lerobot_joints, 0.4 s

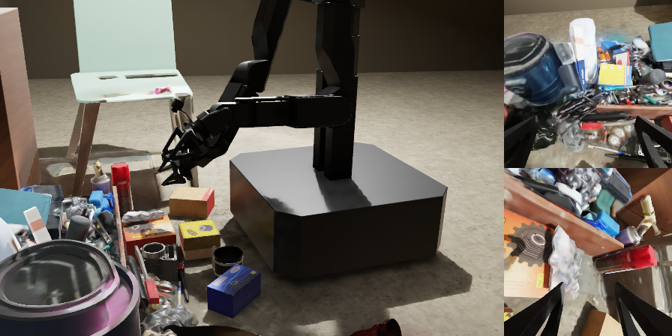R joints -23 -13 12 -13 25 -41 7, 570 -129 245, 73 -38 -56, 7 -78 62, 52. L joints 6 -10 1 87 1 -1 -34, 608 282 465, 85 9 -52, 1 -99 -15, 99. Torso joints 220. Base. Camera 836 1656 926, -29 -89 -34, -95 31 0
{"right_j1.pos": -23.2, "right_j2.pos": -13.3, "right_j3.pos": 12.4, "right_j4.pos": -12.6, "right_j5.pos": 25.0, "right_j6.pos": -40.9, "right_j7.pos": 7.2, "right_grip.pos": 52, "left_j1.pos": 5.6, "left_j2.pos": -9.5, "left_j3.pos": 0.8, "left_j4.pos": 86.8, "left_j5.pos": 0.5, "left_j6.pos": -0.9, "left_j7.pos": -34.4, "left_grip.pos": 99, "t1.pos": 220.0, "forward.pos": 0.0, "left.pos": 0.0, "turn_left.pos": 0.0}

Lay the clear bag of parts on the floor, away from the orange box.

{"right_j1.pos": -28.4, "right_j2.pos": -13.9, "right_j3.pos": 9.3, "right_j4.pos": -1.8, "right_j5.pos": 21.3, "right_j6.pos": -44.4, "right_j7.pos": -0.5, "right_grip.pos": 51, "left_j1.pos": 5.6, "left_j2.pos": -9.5, "left_j3.pos": 0.8, "left_j4.pos": 87.4, "left_j5.pos": 0.5, "left_j6.pos": -0.9, "left_j7.pos": -35.5, "left_grip.pos": 99, "t1.pos": 221.6, "forward.pos": 0.0, "left.pos": 0.0, "turn_left.pos": 0.0}
